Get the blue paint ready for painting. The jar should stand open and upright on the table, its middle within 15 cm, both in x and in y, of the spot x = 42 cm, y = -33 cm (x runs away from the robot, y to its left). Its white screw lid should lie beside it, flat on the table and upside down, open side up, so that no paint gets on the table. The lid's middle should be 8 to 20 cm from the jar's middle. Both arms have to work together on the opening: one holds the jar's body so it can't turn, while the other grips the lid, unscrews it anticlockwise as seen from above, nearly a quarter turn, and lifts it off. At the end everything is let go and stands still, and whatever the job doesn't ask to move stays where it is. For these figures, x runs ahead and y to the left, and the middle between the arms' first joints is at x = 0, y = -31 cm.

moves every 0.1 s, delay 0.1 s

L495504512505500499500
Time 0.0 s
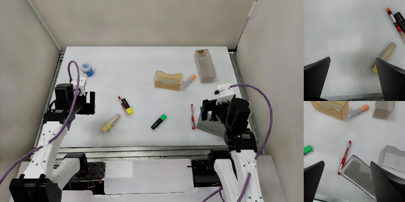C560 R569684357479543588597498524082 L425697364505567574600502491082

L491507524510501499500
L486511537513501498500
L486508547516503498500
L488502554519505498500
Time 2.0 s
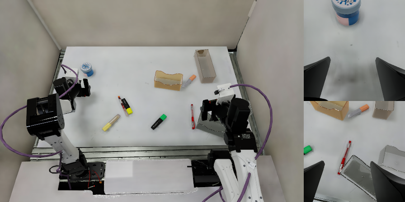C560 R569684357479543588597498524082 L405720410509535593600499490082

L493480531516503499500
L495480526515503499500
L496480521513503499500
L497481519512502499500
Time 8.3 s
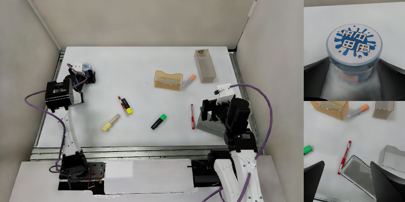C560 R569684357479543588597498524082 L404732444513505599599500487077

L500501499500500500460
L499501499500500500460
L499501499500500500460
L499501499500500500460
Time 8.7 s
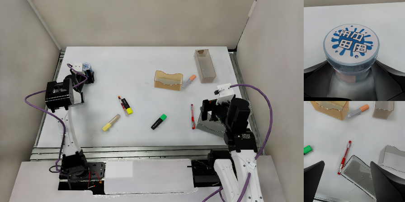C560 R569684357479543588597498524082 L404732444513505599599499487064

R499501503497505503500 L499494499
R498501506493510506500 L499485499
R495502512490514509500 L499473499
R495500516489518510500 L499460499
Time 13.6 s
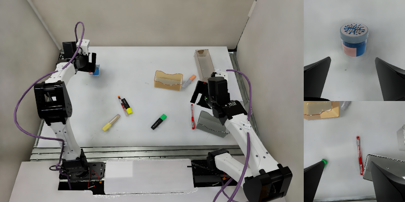C560 R562690369498566575596522483082 L414708432511566574599501484081

L501502499
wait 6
L501512502498500500500
L501523505497501500500
L502534509495501500500
L503537512494501500500
L502521513
L503511515500501501500
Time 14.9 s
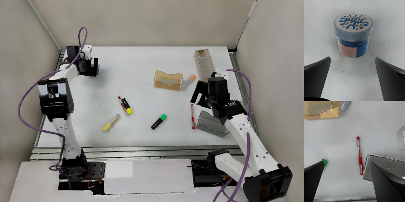C560 R562690369498566575596522483082 L414723433512573567599498485081

L503505514501501501500
L503506515500501501500
L503508512
L503509510
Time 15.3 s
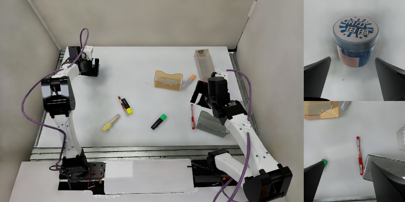C560 R562690369498566575596522483082 L413726435512573567599498485081

L504506508499501501500
L504503509
L504501510500501501500
L505501507
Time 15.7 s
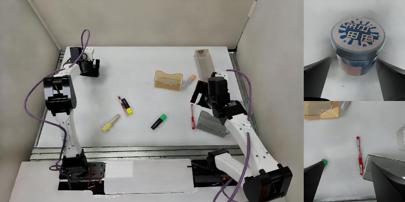C560 R562690369498566575596522483082 L413729437512575565599498485081

L506502507499501501500
L506502506
L506500506
L506499504
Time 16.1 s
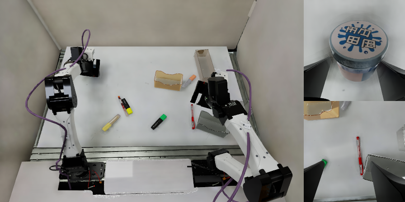C560 R562690369498566575596522483082 L413731438512575565599497485081

L506497503
L506495504
L506495504
L506495504
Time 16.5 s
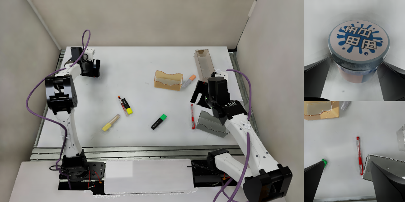C560 R562690369498566575596522483082 L413732438512576564599497485081

L506495504
L504498502
hold
hold
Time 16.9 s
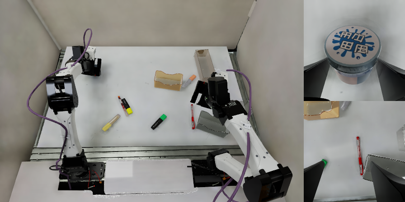C560 R562690369498566575596522483082 L415730440512575565599498484081

L498501499
hold
hold
hold
L499500500500500500460
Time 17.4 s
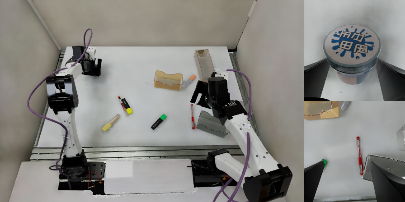C560 R562690369498566575596522483082 L415731439512575565599498484081

L499500500500500500460
L499500500500500500460
L499500500500500500460
L499500500500500500460
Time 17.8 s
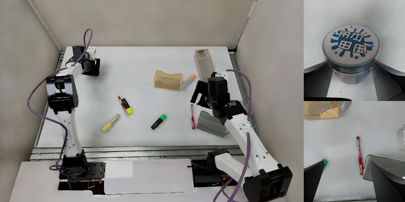C560 R562690369498566575596522483082 L415731439512576564599499484064

L500500500500500500460
L500493500
L500487500
L500476500
L500466502
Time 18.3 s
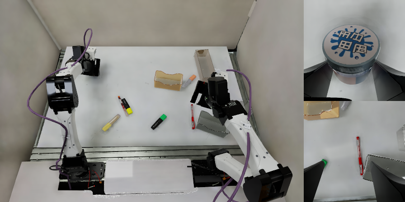C560 R562690369498566575596522483082 L415731438512577562599498484064

L500458504
L499453505504500501490
L499460504504500501490
L500466504505500501490
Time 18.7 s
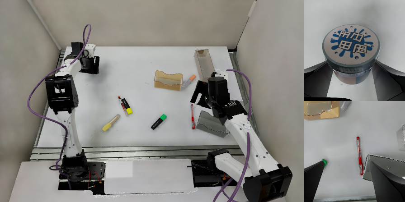C560 R562690369498566575596522483082 L415726438512578561599497484064

L500472504505500501490
L500473504506500501490
L499472506507500501490
L499472507507500501490
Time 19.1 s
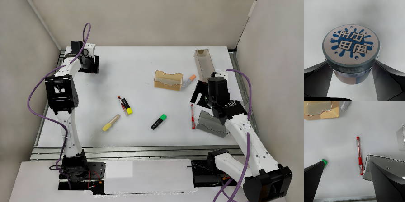C560 R562690369498566575596522483082 L415725438512580559599497484064

L499472507507500500490
L499473507507500500490
L499478506506500500490
L501486505504500500490
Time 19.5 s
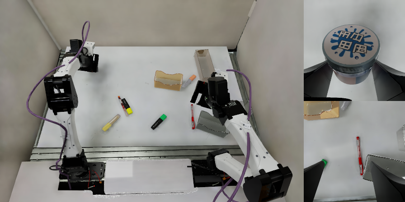C560 R562690369498566575596522483082 L415721438511578562599498484064

L501496504
L501504502
L500507501
L500507501
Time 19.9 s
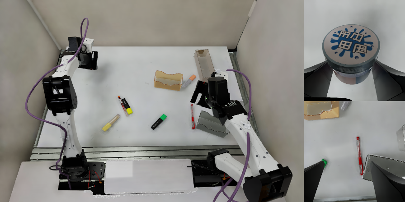C560 R562690369498566575596522483082 L415716440511575565599499484064

L500507500
L500507500
L501507500
L501507500
L501507499
L500507499
L508501495503502498490
L515495491508505496490
R499500501498503502500 L527492482510506495490
